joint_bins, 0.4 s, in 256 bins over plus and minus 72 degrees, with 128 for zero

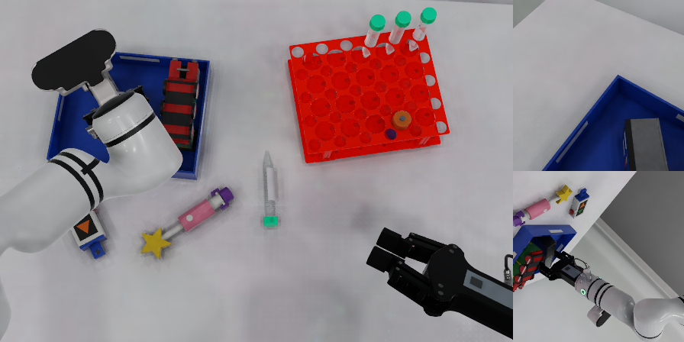R joints 58 60 -47 113 77 88 19, 265 -93 316, 47 88 -10, -61 40 68, 29. L joints -66 -103 -34 -41 -44 57 92, 515 235 52, 43 26 -87, 52 -86 -1, 50. Camera 172 31 932, 27 0 -96, 0 -100 0

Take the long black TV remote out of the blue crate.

128 128 128 128 128 128 128 119 127 123 127 142 126 120 135 200
